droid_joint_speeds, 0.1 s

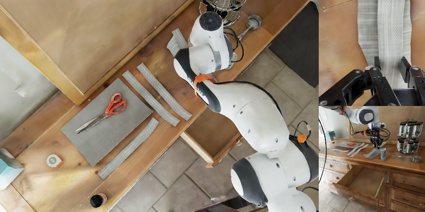R joints -1 44 0 -75 0 124 -12, 765 -9 43, 9 2 -100, -20 98 0, 32. Camera 356 275 1160, 23 -8 -97, -31 -95 0

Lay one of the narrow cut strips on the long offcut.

[0.01, 0.00, -0.01, 0.02, -0.01, -0.02, 0.02, 0.44]
